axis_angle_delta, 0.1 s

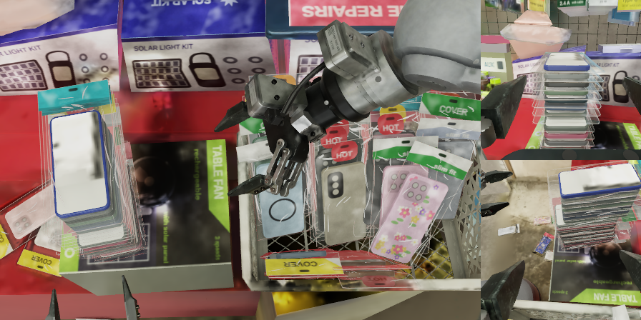R 366 31 550, 1 73 -68, 100 -1 0, 88. L 261 230 478, 99 0 13, 0 -100 0, 87. Camera 117 62 1123, 39 -8 -92, -21 -98 0

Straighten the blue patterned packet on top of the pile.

left position: -0.6 0.0 0.2; rotation: -0.20 0.96 0.17 0.7; gripper: 8.8
